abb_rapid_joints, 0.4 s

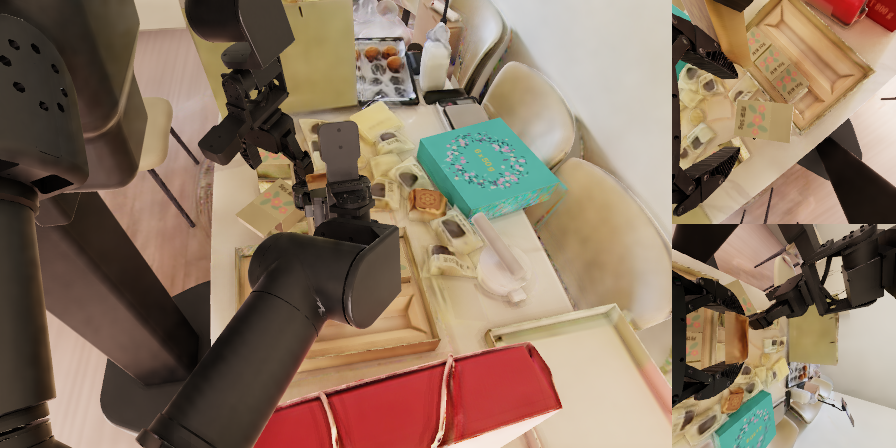R joints -22 -64 44 -130 -35 23 42, 301 -37 307, -2 84 -54, 100 3 0, 70. L joints -95 19 -113 -144 53 79 -15, 218 60 230, 6 1 -100, -76 65 -4, 103. Camera 243 -513 838, 9 59 -80, 99 -15 0
T_ROB_R: MoveAbsJ [-21.8,-64.4,43.7,-129.9,-35.1,23.1,41.8], vmax, fine, tool0;
T_ROB_R: g_MoveTo 70.2;
T_ROB_L: MoveAbsJ [-95.4,19.4,-113.1,-144.3,53.3,79.5,-15.3], vmax, fine, tool0;
T_ROB_L: g_MoveTo 102.9;

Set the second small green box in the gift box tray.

T_ROB_R: MoveAbsJ [-21.8,-64.4,43.7,-129.9,-35.1,23.0,41.8], vmax, fine, tool0;
T_ROB_R: g_MoveTo 62.7;
T_ROB_L: MoveAbsJ [-95.5,12.9,-116.0,-142.1,57.7,80.5,-10.1], vmax, fine, tool0;
T_ROB_L: g_MoveTo 102.6;
